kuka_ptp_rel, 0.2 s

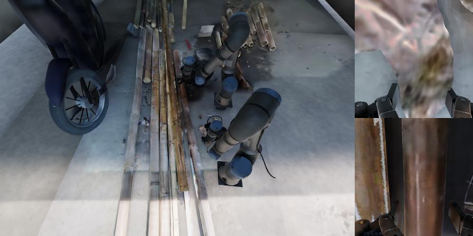R joints -92 -98 -143 -20 92 76, 388 -462 108, 16 3 -99, -97 -20 -16, 66. L joints -126 -108 -158 -4 90 43, 130 70 23, 0 0 -100, -99 -17 0, 59. Camera 355 541 1191, 4 -50 -86, -100 -9 0

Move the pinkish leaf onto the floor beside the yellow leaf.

R: GRIP(66.2)
L: PTP_REL {A1 -0.02, A2 -0.64, A3 -0.02, A4 0.66, A5 0.00, A6 -0.02}
L: GRIP(19.4)
